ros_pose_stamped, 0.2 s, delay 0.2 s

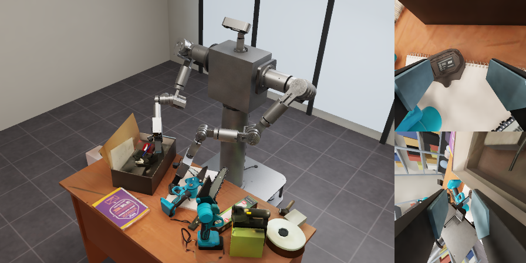R 512 -108 185, 56 59 -58, -40 -42 -82, 30. L 503 13 59, 33 -28 -90, -84 -52 -15, 70. Camera 1501 1045 1330, -62 -55 -56, -67 75 0
right_pose: {position: {x: 0.5119, y: -0.1077, z: 0.1854}, orientation: {x: -0.824, y: 0.332, z: -0.171, w: 0.426}}
right_gripper: {position: 0.0295}
left_pose: {position: {x: 0.5026, y: 0.0127, z: 0.0588}, orientation: {x: 0.842, y: -0.491, z: 0.221, w: 0.039}}
left_gripper: {position: 0.0699}

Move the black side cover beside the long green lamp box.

right_pose: {position: {x: 0.5119, y: -0.1078, z: 0.1854}, orientation: {x: -0.824, y: 0.333, z: -0.171, w: 0.426}}
right_gripper: {position: 0.0303}
left_pose: {position: {x: 0.5287, y: 0.0143, z: 0.0673}, orientation: {x: 0.913, y: -0.341, z: 0.217, w: 0.053}}
left_gripper: {position: 0.0696}
